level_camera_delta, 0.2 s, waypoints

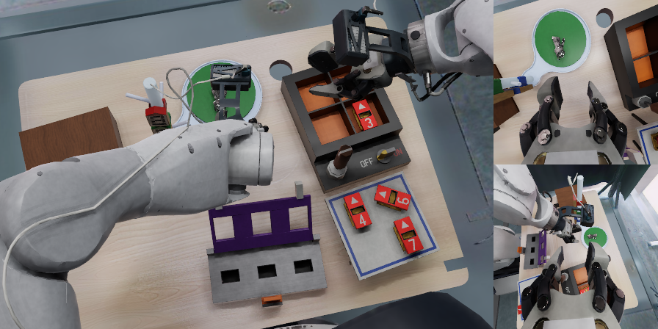R 103 729 389, -87 50 -1, -1 -1 100, 41. L -14 920 393, 0 82 57, 100 0 0, 47. Camera 1029, 0 95 32, 100 0 0

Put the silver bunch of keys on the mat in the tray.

R500500500500500500501 L503498494500500500499
